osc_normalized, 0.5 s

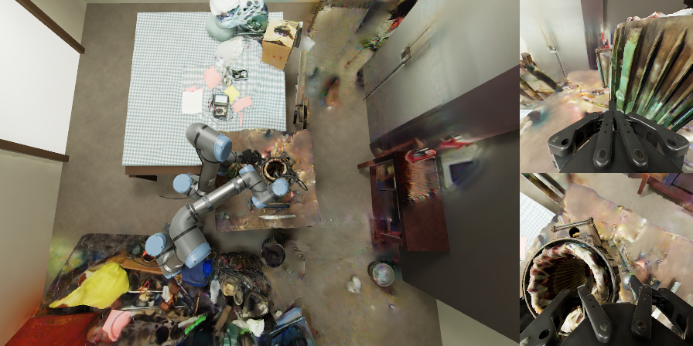R 565 428 183, 6 27 -96, 82 -56 -11, 75. L 410 533 82, 85 34 -40, 37 -93 0, 0. Camera 480 245 1391, -5 14 -99, 94 35 0

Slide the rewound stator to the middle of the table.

[0.045, -0.038, -0.020, -0.005, -0.023, -0.016, -0.70, 0.032, -0.023, -0.006, 0.000, 0.000, 0.000, 1.00]
